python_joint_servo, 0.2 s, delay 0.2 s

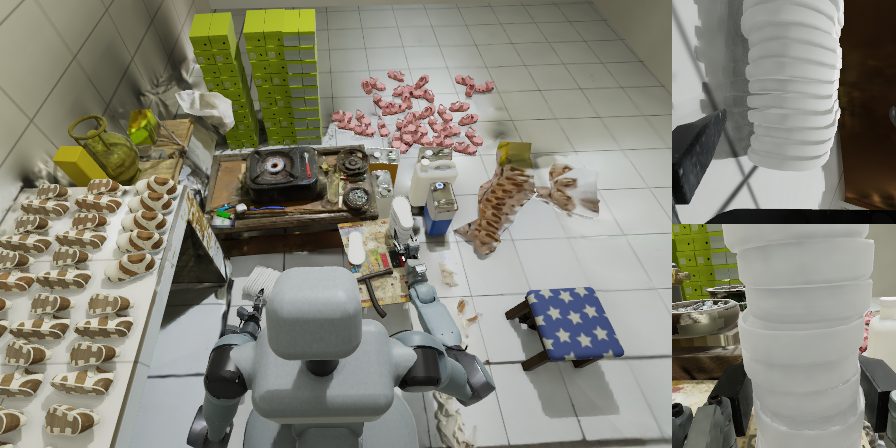R joints -64 55 11 81 35 22 2, 609 -308 342, 99 15 2, 15 -99 1, 55. L joints 82 -70 -26 -74 -100 4 9, 425 308 74, 87 -8 -49, 47 -17 87, 101. Camera -166 -37 1580, 55 0 -84, -2 -100 -1
right.servo_j([-1.126, 0.952, 0.194, 1.417, 0.605, 0.390, 0.028])
right.gripper.move(0.055)
left.servo_j([1.438, -1.224, -0.449, -1.296, -1.739, 0.073, 0.160])
left.gripper.move(0.101)

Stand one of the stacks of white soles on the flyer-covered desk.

right.servo_j([-1.125, 0.954, 0.193, 1.411, 0.604, 0.393, 0.026])
right.gripper.move(0.070)
